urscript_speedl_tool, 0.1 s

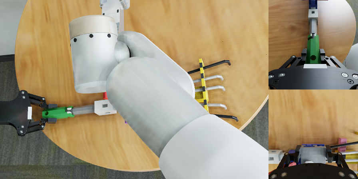R -179 663 234, -1 98 19, 100 0 6, 47. L -396 699 199, 85 52 5, 4 2 -100, 22. Camera 715, -28 91 31, 96 29 0

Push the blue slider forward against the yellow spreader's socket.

speedl(in_tool([-0.002, 0.030, 0.001, 0.00, 0.00, 0.00]), a=5) # right
rq_move(249) # right
speedl(in_tool([0.000, 0.000, 0.000, 0.00, 0.00, 0.00]), a=5) # left
rq_move(255) # left
